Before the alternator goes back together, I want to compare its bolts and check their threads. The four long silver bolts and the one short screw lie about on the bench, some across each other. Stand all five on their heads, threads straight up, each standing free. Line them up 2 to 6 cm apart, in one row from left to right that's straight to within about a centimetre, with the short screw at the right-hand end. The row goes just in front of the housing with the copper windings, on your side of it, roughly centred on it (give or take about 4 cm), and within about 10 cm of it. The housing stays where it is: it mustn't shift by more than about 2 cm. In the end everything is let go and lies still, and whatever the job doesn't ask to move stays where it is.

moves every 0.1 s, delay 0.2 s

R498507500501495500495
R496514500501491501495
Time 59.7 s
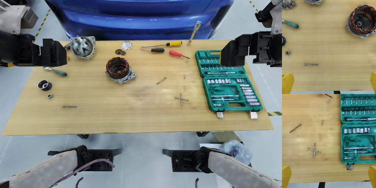C566 R572562305501588548600499500094 L432564306499589545600500502094

R493519500503484502492
R491518498505479503492
R489518497507475503492
R486519498508472503492
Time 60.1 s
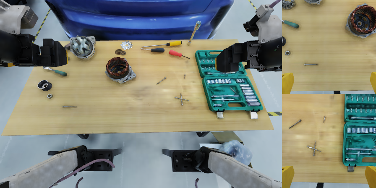C566 R572570306496589545600500508085 L432564306499589545600500502094

R485519498508471503492
R485519499508471504492
R485518500509471504492
R486518500509471504492
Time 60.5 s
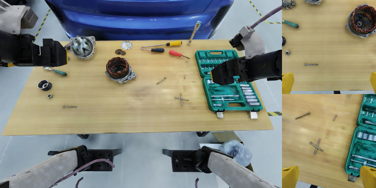C566 R569580305482588544595504531073 L432564306499589545600500502094

R486519500509471504492
R487521502509471504492
R487524503508471505492
R487524503508471505492
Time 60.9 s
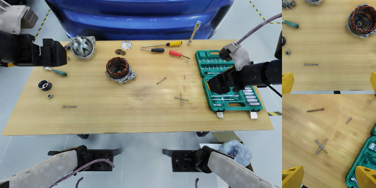C566 R566589304466585540582506557060 L432564306499589545600500502094

R488524502509472505492
R489523502509472505492
R489523502509472505492
R489524503509473505492
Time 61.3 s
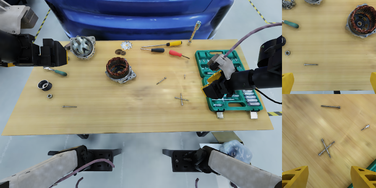C566 R563598304454583532566508575049 L432564306499589545600500502094

R490524502509473505492
R490524502510473505492
R490524502510474505495
R489525502509474506500
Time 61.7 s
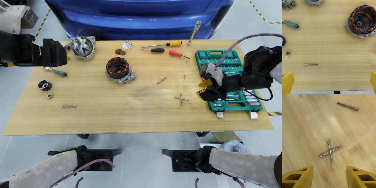C566 R561608303443580520544508590037 L432564306499589545600500502094

R490525502509478505500
R491524503508481505500
R491515503507487504500
R492513503506492504500
